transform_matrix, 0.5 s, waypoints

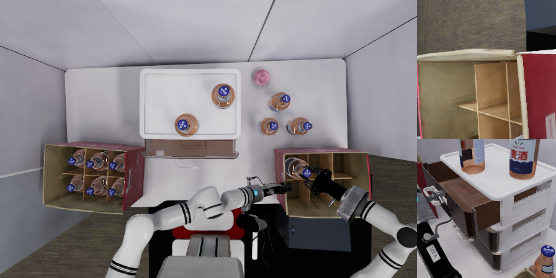R 341 -345 335, 43 64 -63, 83 -56 0, 27. L 289 -288 259, 5 -77 -64, -3 64 -77, 19. Camera 483 -62 1400, -2 3 -100, -2 -100 -3
right matrix: 0.359 0.827 0.433 0.341 0.522 -0.563 0.641 -0.345 0.774 -0.004 -0.633 0.335; gripper: 0.027
left matrix: -0.998 -0.031 0.054 0.289 -0.061 0.637 -0.768 -0.288 -0.010 -0.770 -0.638 0.259; gripper: 0.019

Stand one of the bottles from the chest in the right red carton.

right matrix: 0.359 0.827 0.432 0.341 0.521 -0.562 0.643 -0.345 0.775 -0.006 -0.633 0.267; gripper: 0.000
left gripper: 0.000
